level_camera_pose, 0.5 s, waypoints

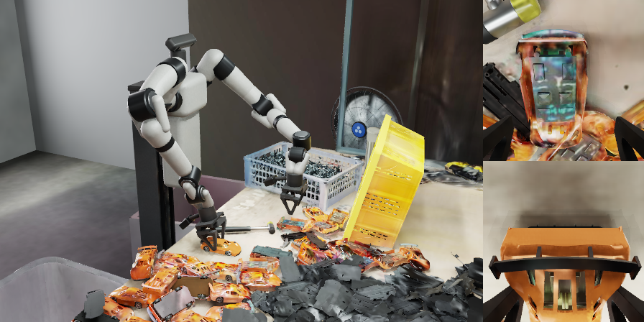R -81 841 1503, 29 95 -12, 35 2 94, 59. L 187 782 1658, 1 100 1, 38 -1 93, 75. Camera 864, 0 34 94, 100 0 0
R480710626529595488535502594059 L547695665501600501538499593075

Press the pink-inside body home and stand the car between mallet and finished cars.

R480710626528595488535501594078 L546698664
